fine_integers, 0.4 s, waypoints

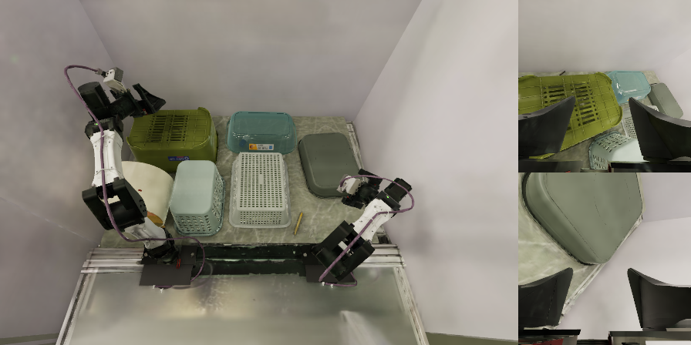R 243 -432 141, 80 20 -56, 59 -39 71, 90. L 462 360 353, 90 -40 -17, -29 -86 42, 89. Camera -200 -4 949, 52 -3 -85, -1 -100 3
24253,-43222,14112,20160,14797,12270,8960,46195,35953,35296,20684,294,15794,8946

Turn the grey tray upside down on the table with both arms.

25016,-42050,21334,22235,11722,14951,8890,46195,35959,35282,20686,293,15790,8956
